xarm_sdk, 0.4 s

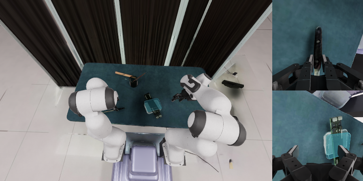R 334 -262 185, -14 44 -89, -27 85 46, 81. L 293 264 42, -17 -31 -93, -88 -38 29, 18. Camera -193 45 1229, 50 3 -86, 5 -100 -1
right.set_servo_cartesian([333.9, -261.5, 184.7, 152.6, 0.1, -162.3])
right.set_gripper_position(809)
left.set_servo_cartesian([293.3, 264.0, 41.5, 162.8, -12.2, -63.0])
left.set_gripper_position(176)

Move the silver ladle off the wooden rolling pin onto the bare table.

right.set_servo_cartesian([334.0, -261.5, 184.8, 152.6, 0.1, -162.4])
right.set_gripper_position(806)
left.set_servo_cartesian([286.2, 259.9, 27.8, 162.4, -11.9, -63.9])
left.set_gripper_position(0)
